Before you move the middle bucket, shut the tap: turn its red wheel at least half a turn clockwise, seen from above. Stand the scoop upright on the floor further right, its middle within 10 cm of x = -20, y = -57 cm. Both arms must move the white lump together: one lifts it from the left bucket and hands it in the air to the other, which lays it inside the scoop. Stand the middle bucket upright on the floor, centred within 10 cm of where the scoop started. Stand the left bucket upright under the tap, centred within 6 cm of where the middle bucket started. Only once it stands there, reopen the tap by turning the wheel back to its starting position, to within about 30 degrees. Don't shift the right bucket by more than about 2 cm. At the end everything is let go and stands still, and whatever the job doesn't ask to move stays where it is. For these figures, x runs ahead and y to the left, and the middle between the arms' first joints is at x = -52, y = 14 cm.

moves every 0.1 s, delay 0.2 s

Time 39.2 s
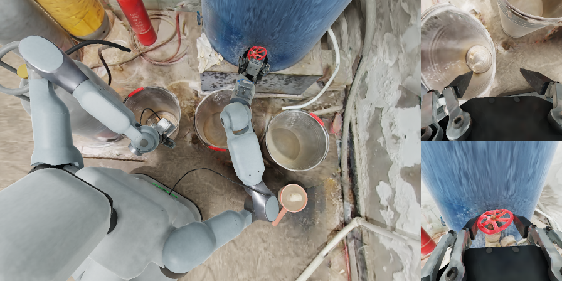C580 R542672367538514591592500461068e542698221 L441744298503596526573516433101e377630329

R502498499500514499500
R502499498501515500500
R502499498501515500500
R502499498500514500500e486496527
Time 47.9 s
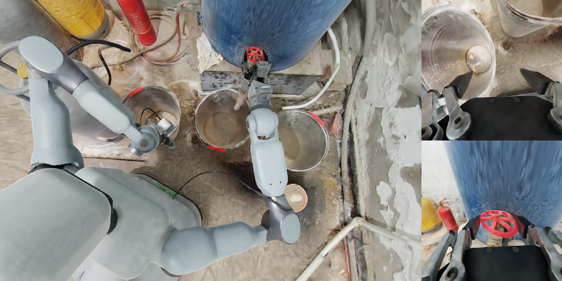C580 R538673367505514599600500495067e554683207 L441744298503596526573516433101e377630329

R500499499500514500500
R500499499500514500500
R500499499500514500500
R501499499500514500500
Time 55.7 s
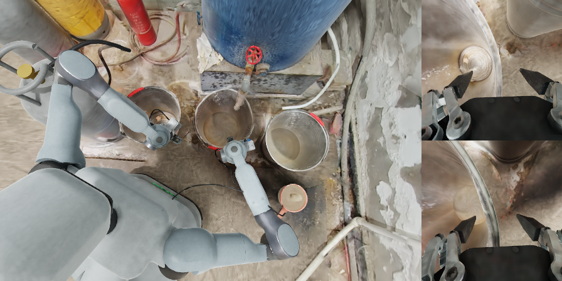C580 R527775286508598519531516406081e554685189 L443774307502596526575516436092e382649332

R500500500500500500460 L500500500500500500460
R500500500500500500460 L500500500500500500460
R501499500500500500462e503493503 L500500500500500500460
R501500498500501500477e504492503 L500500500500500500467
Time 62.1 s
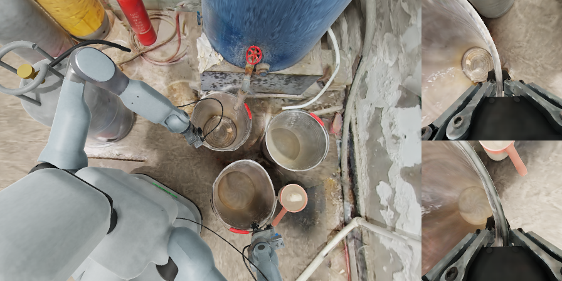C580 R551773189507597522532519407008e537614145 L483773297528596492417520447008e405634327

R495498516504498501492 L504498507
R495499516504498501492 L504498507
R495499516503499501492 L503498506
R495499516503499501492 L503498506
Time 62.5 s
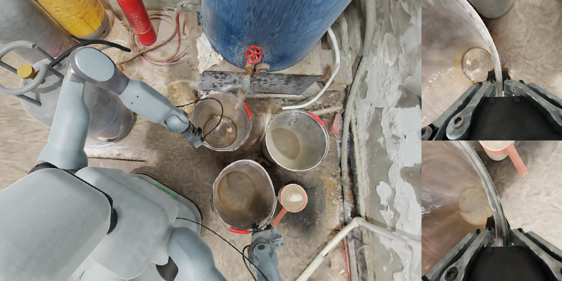C580 R551773189507597522532519407008e537614145 L483773297529595492418520447008e405634327

R495498516503498501492 L503498505
R495498516504498501492 L503498505
R495499516504498501492 L502498504
R495499514503499500492 L502499503
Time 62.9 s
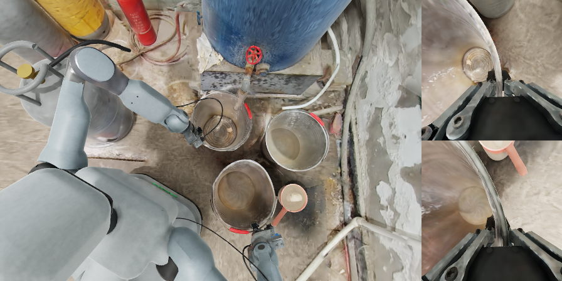C580 R552773189507597522532519407008e537614145 L483773298529595493418521447008e405634327

R496499512 L501499502
R496499512
R495499512503499501492
R495499512503499501492
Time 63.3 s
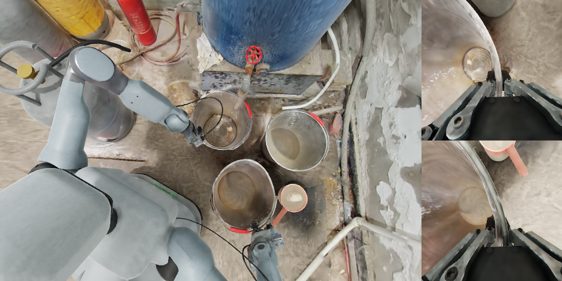C580 R552773189507597522533519407008e538614145 L484773299530595494418522447009e404634327

R496499512503499501492
R496499511
R495499511
R495499511
R495499511
R495499511
R495499511502499501540 L500500499500500500540
R495499511502499501540 L500500499500500500540
R496498510502499501540 L498502498499500501540
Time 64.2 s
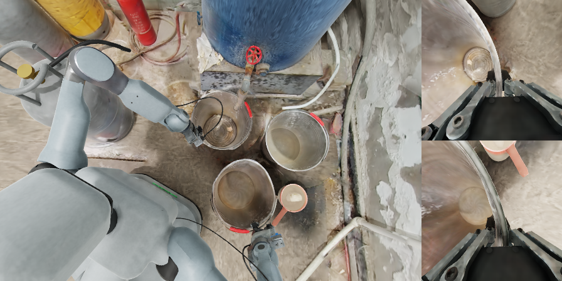C580 R551774190507597523533519408013e538614145 L484772300531595494418523448015e404634327

R499499503501500500533 L494504496499499502521
R501500499500500500520 L494504496499500502508
R501500498500500500511 L495503496
R501500498 L497502497
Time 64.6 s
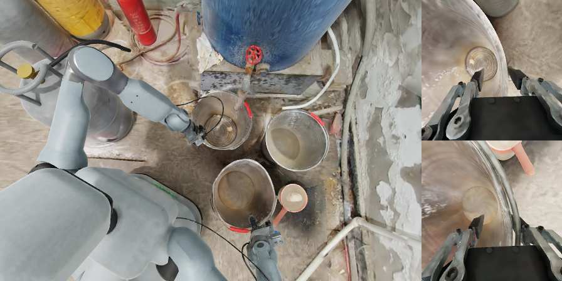C580 R550773193506597525533522408063e538615145 L485772300531595495418523447055e404633327

R501500497 L499502498
R501500498 L499501499
hold
R500488496 L497490501
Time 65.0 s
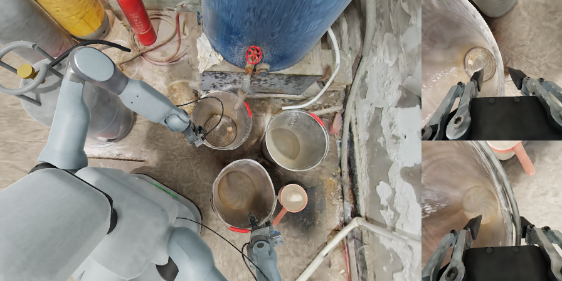C580 R550773193506597525533522408065e537614145 L484772299530595494418522447055e404633327

R499477493 L494480501
R497462491 L491466503
R495452491 L488457503
R498450504500498498500 L485450507e463466496
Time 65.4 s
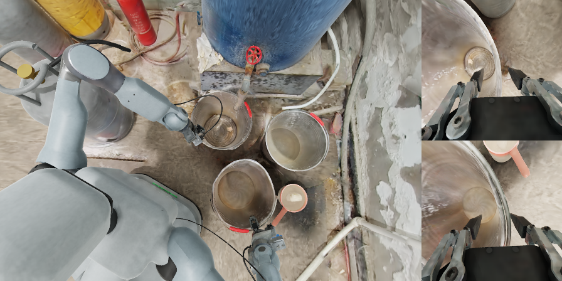C580 R550765190506597525533522408065e532606145 L481766300529595494418522447055e399628327

R499455518501496497500e470464508 L482450509e458466493
R501463544503494495500e482479507 L475453516500499497500
R505470556502492494500 L469455522501499496500
R504473567503490493500 L458471522500500498500
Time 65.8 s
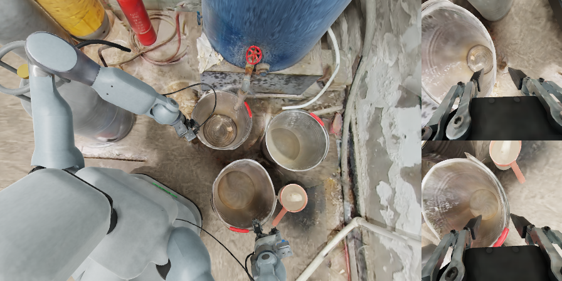C580 R552747195510596526537520409065e521593146 L474746304531595493418523447055e384616324

R507472567503491492500 L455483518
R505472569503491493500 L462496513
R504472569504490493500 L474501507499500500500
R503470568506490492500e516511505 L487502502
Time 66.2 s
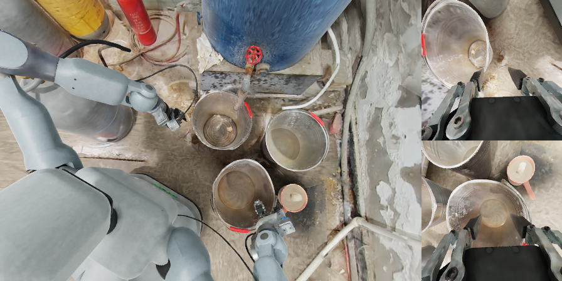C580 R555736220517594529549518415065e522594146 L457739312533594494419524447055e365610320

R501469566506491491500e518512506 L495501501
R498468564507492490500
R494467565510492491500
R491466563511493491500
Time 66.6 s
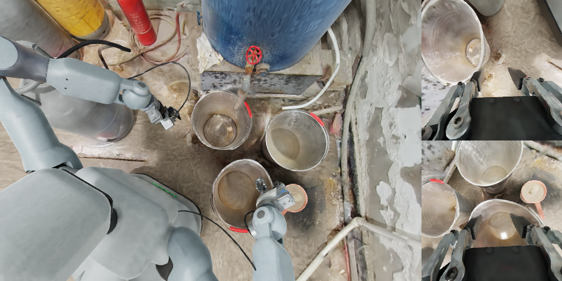C580 R557724246525589539561517423065e529600147 L454739312532594492419524447055e360610319

R491465562512493490500
R487463562514493489500
R486463560515493489500
R482462559516493489500
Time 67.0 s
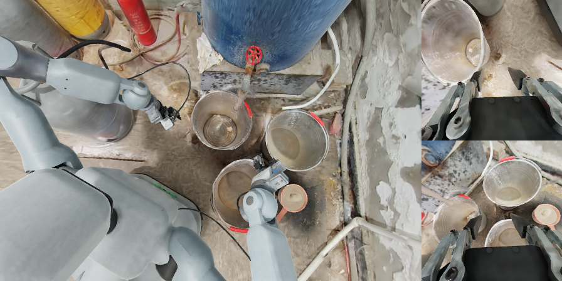C580 R555709271533576556570519432065e538612149 L454739312532594492419524447055e360610319

R482461557517494489500
R479461556518494490500
R479462555518494490500
R479464556516494489500
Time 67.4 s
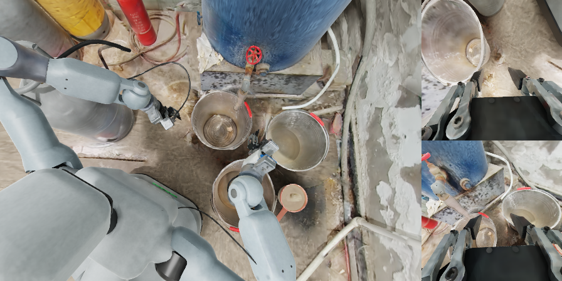C580 R549693295539554575579521443065e549622159 L454739312532594492419524447055e360610319

R479467557514495488500
R481468558513497488500
R482469558511498488500e499483576
R483470560508500488500e495493575
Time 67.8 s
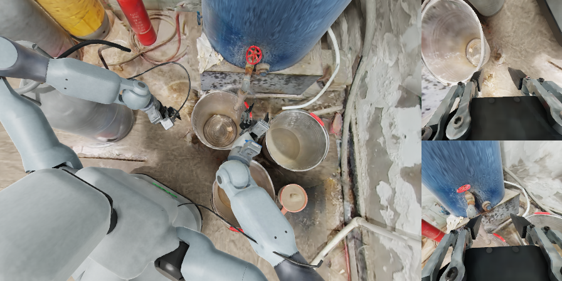C580 R542678317542529586586519452065e551612185 L454739312532594492419524447055e360610319

R484472561507502490500
R484475562503504490500
R487480561499508490500e475499572
R491486548497508493500e480506556
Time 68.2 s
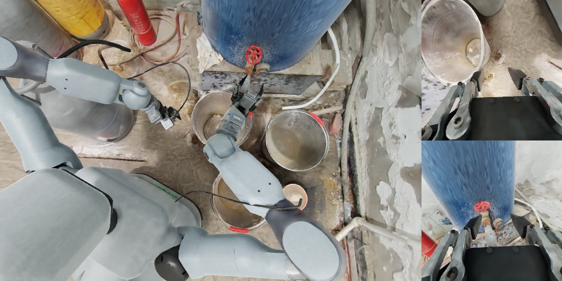C580 R536667341548515587587509451065e547607214 L454739312532594492419524447055e360610319

R494492535497507496500
R499496517498505498500
R498498507
hold
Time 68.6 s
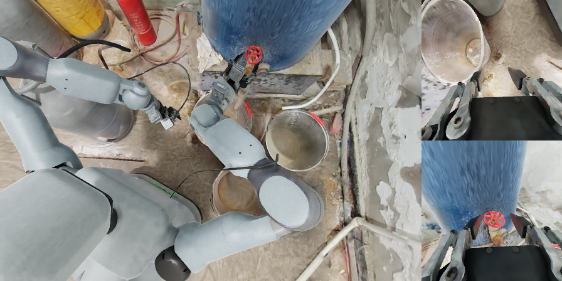C580 R532663356557514581582500443065e539606232 L454739312532594492419524447055e360610319

R501502500
hold
R500502499
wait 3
R504507506500504500524
R508512512500509500524
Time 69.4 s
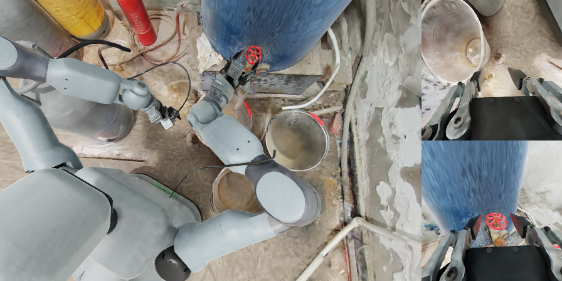C580 R533663356557514581582500442065e537606236 L454739312532594492419524447055e360610319

R511515518501511500518
R514515520501512500505
R515514517501510500500
R513510515501507500500
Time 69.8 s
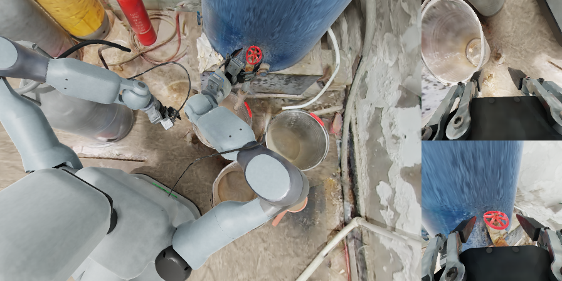C580 R537670361568514572573499431089e533610245 L454739312532594492419524447055e360610319

R509505508501504500500
R504501503e502506502
Re503504499
hold
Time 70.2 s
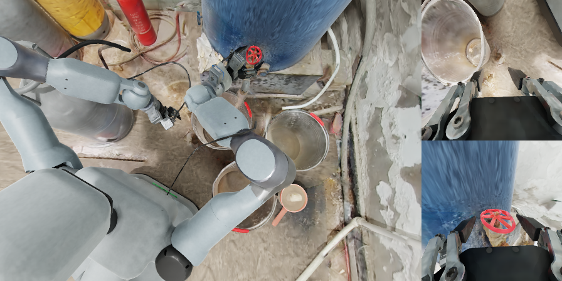C580 R540673364572514568568500427089e530614251 L454739312532594492419524447055e360610319

R500498500
R500498501
R500498501
hold
hold
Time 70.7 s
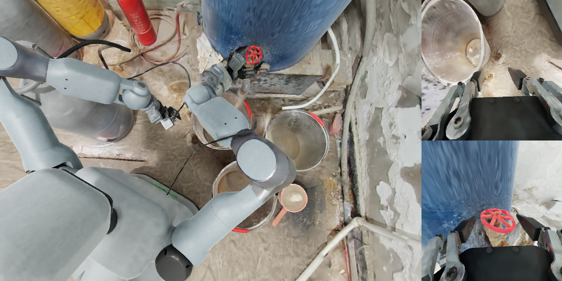C580 R540672364572514568568500427089e530614251 L454739312532594492419524447055e360610319

hold
R500499500500500500494
R501499501500500500494
R501499501500500500488
R501499500500500500488
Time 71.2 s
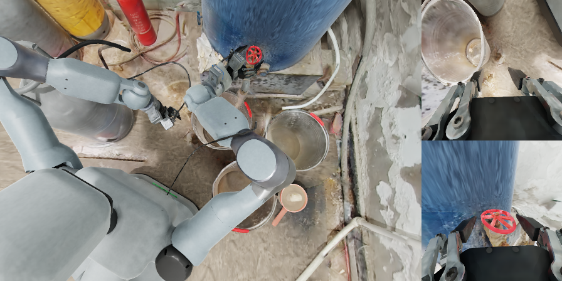C580 R540672365572514568568500427085e530614251 L454739312532594492419524447055e360610319

R500500500500500501488
R500500500500500501488
R500500500500497500488
R500501500500495500488
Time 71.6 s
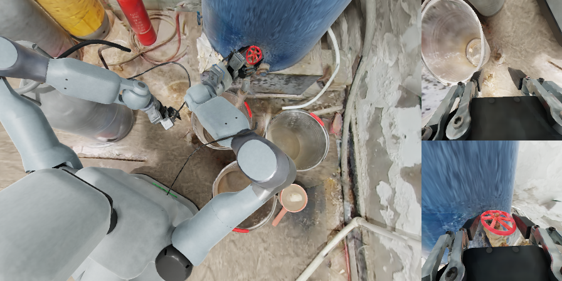C580 R540672365572514568568501427070e531614250 L454739312532594492419524447055e360610319

R500501500500491500488
R499501500500489500494
R499501500500487500494
R499501500499486500494e526508470
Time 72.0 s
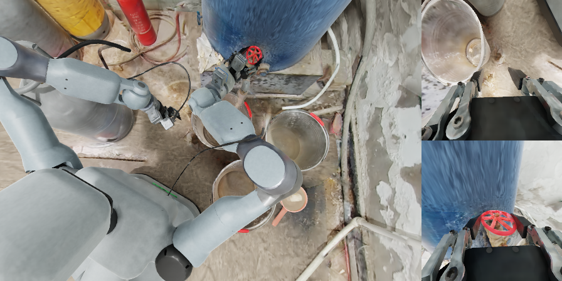C580 R540672365564514575576501435067e536615244 L454739312532594492419524447055e360610319

R499501500499485500504e527510467
R499501500500485500500
R499501499500485500500
R499501499500486500500
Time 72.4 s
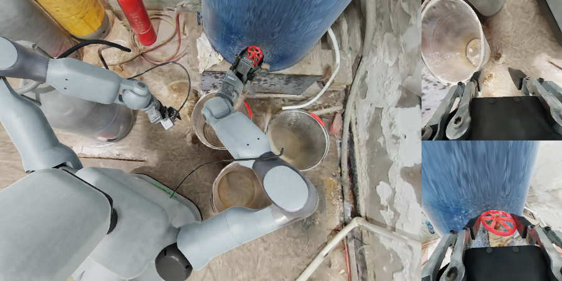C580 R540672366547514587588500453066e545617232 L454739312532594492419524447055e360610319

R500501499500486500500
R500501499500485500500
R500501499500485500500
R500501499500486500500
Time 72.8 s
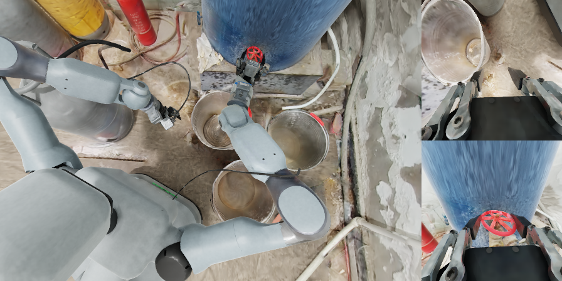C580 R539672366527514595596500473066e551619221 L454739312532594492419524447055e360610319

R500501499500486500500
R500501499500486500500
R500501499500486500500
R500500499500486500500
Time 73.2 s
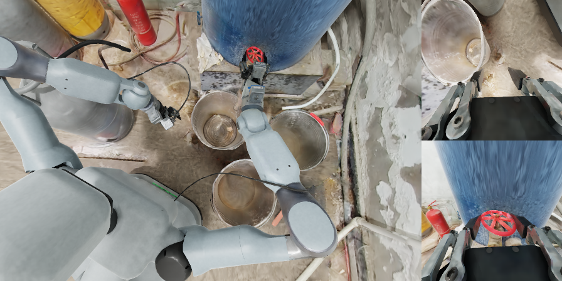C580 R538672366506514599600500494066e555621213 L454739312532594492419524447055e360610319

R500500500500485500500
R500500500500485500500
R501501500500486500500
R500501500500486500500
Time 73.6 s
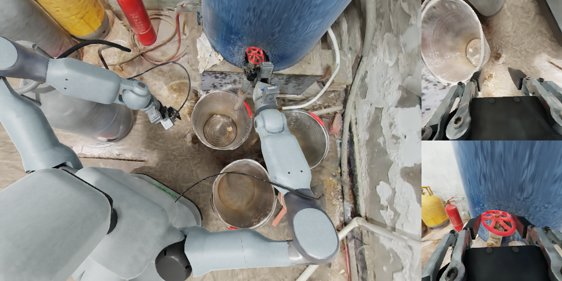C580 R537672366485514598599500515066e556624210 L454739312532594492419524447055e360610319

R500500500500485500500
R501500500500485500500
R500500501500486500500
R500501501500486500500
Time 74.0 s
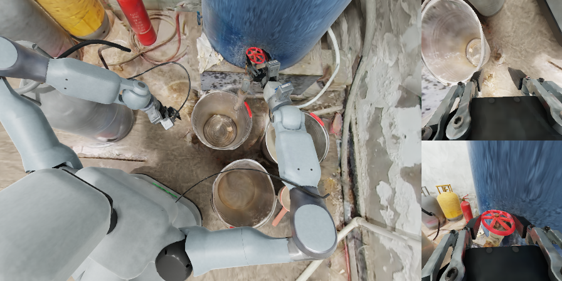C580 R537672365464514592593500536065e556627213 L454739312532594492419524447055e360610319

R500501501500486500500
R500500501500485500500
R499500500500485500500
R499500500500485500500
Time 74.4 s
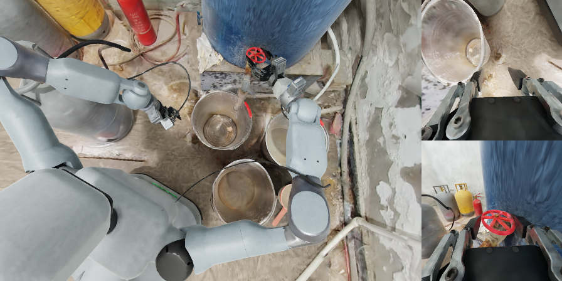C580 R536672365445514583583500555065e555631221 L454739312532594492419524447055e360610319

R499501500500485500500
R499501501500486500504
R499501501500488500500
R499500501500489500500
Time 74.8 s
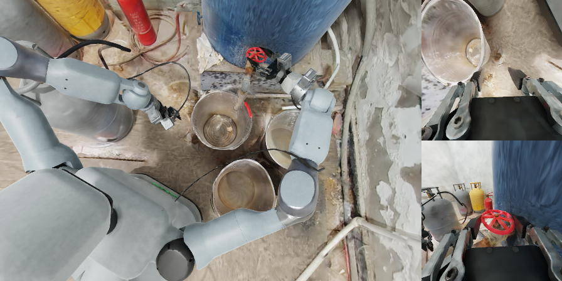C580 R536672364429514569570501571064e551638234 L454739312532594492419524447055e360610319

R499500501501494500500
hold
R498501501
R498501501
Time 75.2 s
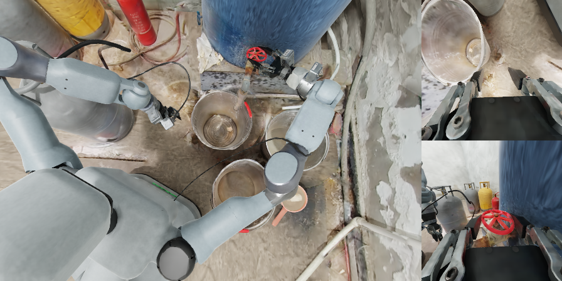C580 R536672364423514562563501578064e546645243 L454739312532594492419524447055e360610319

R498501501
hold
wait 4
R499501501499500500526
R499501501499500500526
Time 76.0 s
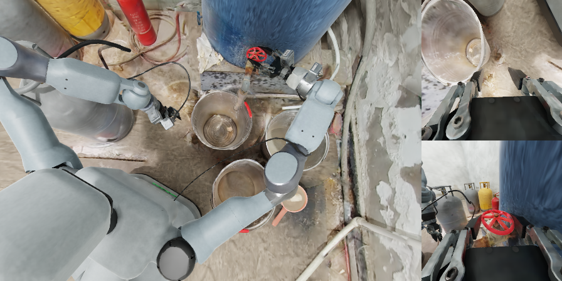C580 R536672364423513562563500578064e546645243 L454739312532594492419524447055e360610319

R500500499500500500520
R502500499500500500506
hold
R502499500
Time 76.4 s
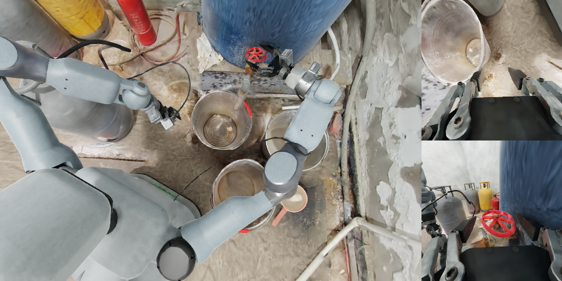C580 R535672364423513562563500578089e546645244 L454739312532594492419524447055e360610319

hold
R502497498500504500500
R505493496500508500500
R506490491500511500500
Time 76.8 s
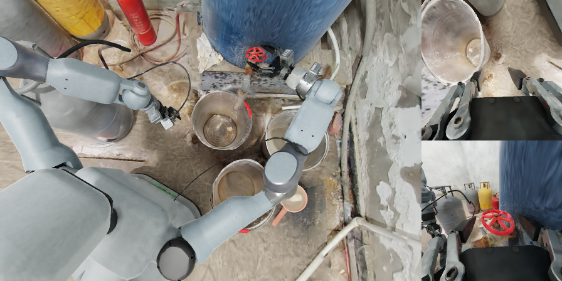C580 R536672365425514564565501576089e548642240 L454739312532594492419524447055e360610319

R502490490500513500500
R498491488500515500500
R496491488500516500500
R492494490500516501500
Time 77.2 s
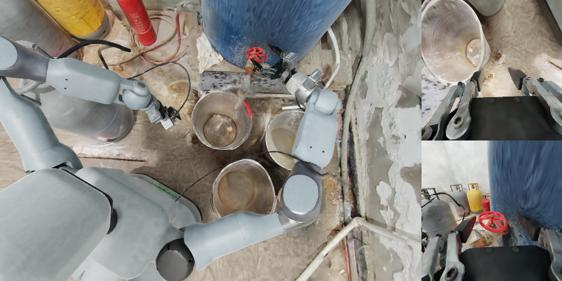C580 R542668363441514580580500560089e554633223 L454739312532594492419524447055e360610319

R490496493500517501500
R489500495499518501500
R488500496500518501500
R488500497500517500500e501497482
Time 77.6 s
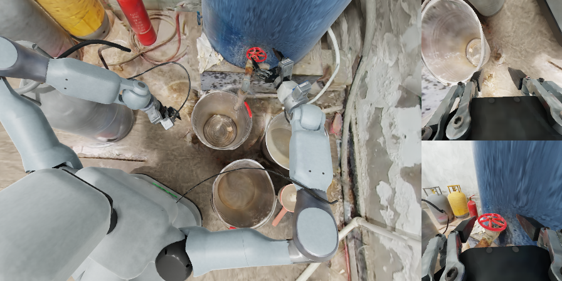C580 R543666361466514593594500535089e557626208 L454739312532594492419524447055e360610319

R490501497500518500500e501498488
R490498498500518501500
R489498498500518501500
R490497499500519500500
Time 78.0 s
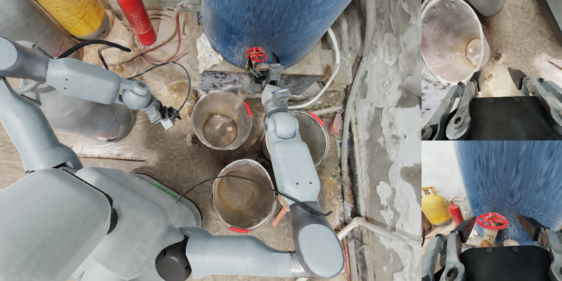C580 R542667360494514599600500507089e557624203 L454739312532594492419524447055e360610319

R489498500500518500500
R489498501501518500500
R492499501501519500500
R492502502500520500500
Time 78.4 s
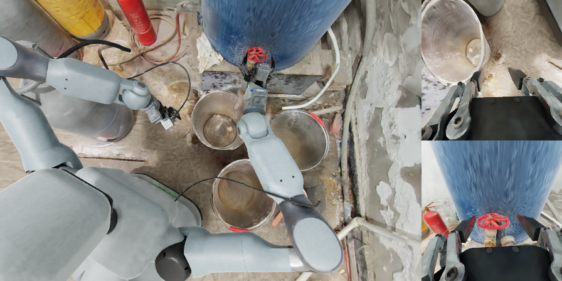C580 R541666360523514596597500477089e554620211 L454739312532594492419524447055e360610319

R494502503500521500500
R499507508500524501500
R506511513500527501500
R509512514500522500500
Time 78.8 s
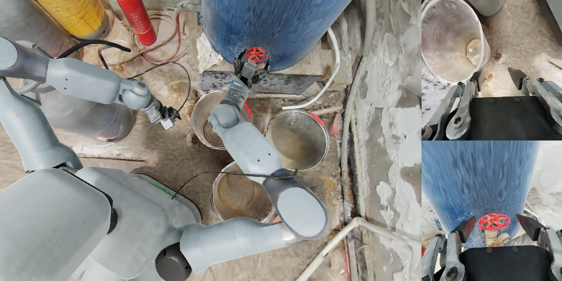C580 R541668361553514584584500446089e546617230 L454739312532594492419524447055e360610319

R512510512501518500500
R512506506501511500500
R503501504501503500500
R502498500
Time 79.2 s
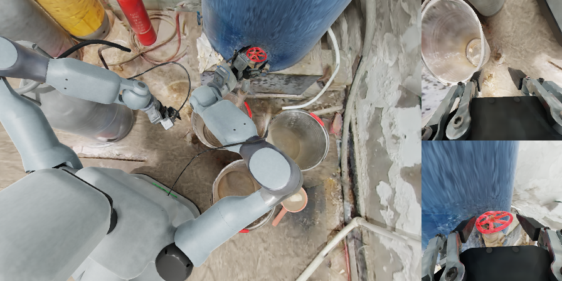C580 R543672365572514568569500427089e537619247 L454739312532594492419524447055e360610319

hold
hold
R500499499500500500495
R499499499500500500495
R499499499500500500492
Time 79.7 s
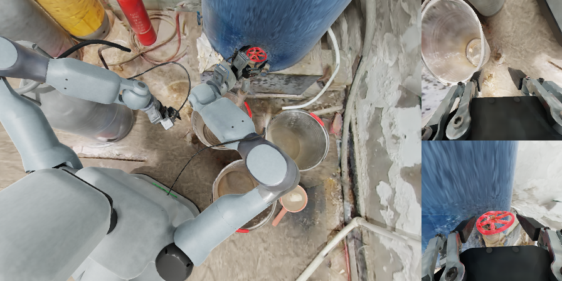C580 R544672365572514568568500427088e536619248 L454739312532594492419524447055e360610319

R499499500500500500492
R499499500501500500492
R499499500501500500492
R500500500500498500492e499493497
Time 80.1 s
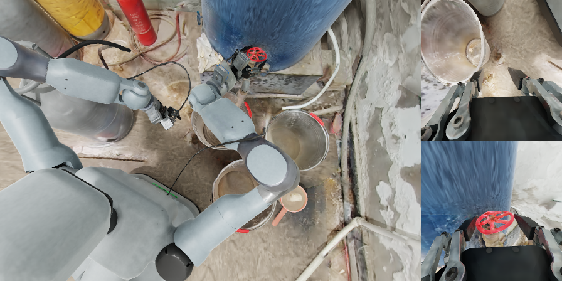C580 R544672365572514568568500427078e536619248 L454739312532594492419524447055e360610319

R500500501500495500492e503492492
R500500501500492500492
R500500501500489500495
R500500502500487500495
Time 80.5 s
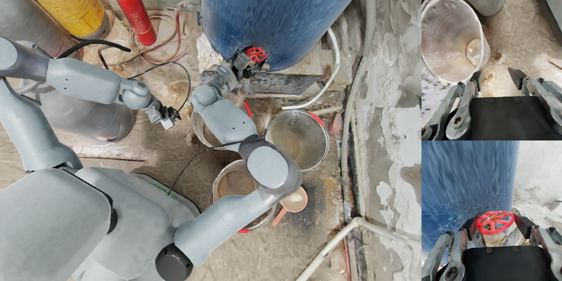C580 R543672365568514572573501431074e538618245 L454739312532594492419524447055e360610319

R499501502500486500506
R499501501500486500500
R499501501500486500500
R499500501500486500500
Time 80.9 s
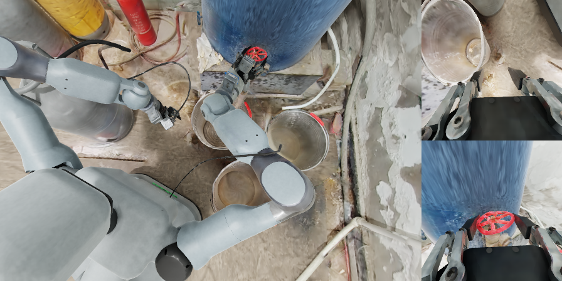C580 R543672366553514584585501447073e544618235 L454739312532594492419524447055e360610319

R499500501500486500500
R499500501500486500500e515508472
R499500501500486500500e514509474
R500501501500486500500
